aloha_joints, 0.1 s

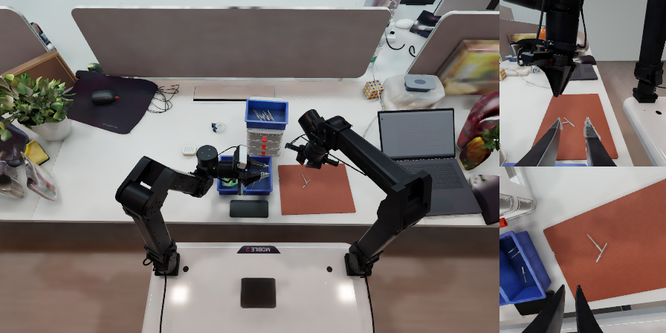R joints 28 95 81 -64 0 48, 306 -144 138, 16 10 -98, -33 -93 -14, 13. L joints -29 99 34 62 62 4, 259 -5 173, -1 -100 -1, -100 1 2, 21. Camera -155 44 937, 49 0 -87, 0 -100 0
[-0.500, 1.728, 0.596, 1.088, 1.085, 0.063, 0.24, 0.495, 1.655, 1.407, -1.109, 0.006, 0.830, 0.15]

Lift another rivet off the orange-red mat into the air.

[-0.500, 1.728, 0.596, 1.088, 1.085, 0.063, 0.24, 0.488, 1.738, 1.315, -1.101, 0.011, 1.108, 0.16]
